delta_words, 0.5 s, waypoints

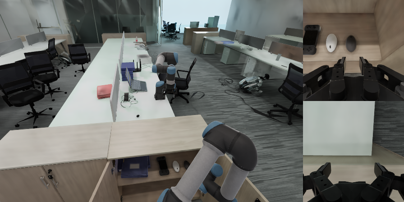R 175 750 1272, 0 100 0, 99 0 13, 85. L 385 1091 749, -9 78 61, 99 0 14, 28. Camera 1342, 0 53 85, 100 0 0

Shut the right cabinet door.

R right 0 tipaway 0 open 1 L right 58 up 136 near 51 tipnear 8 tipright 1 close 28
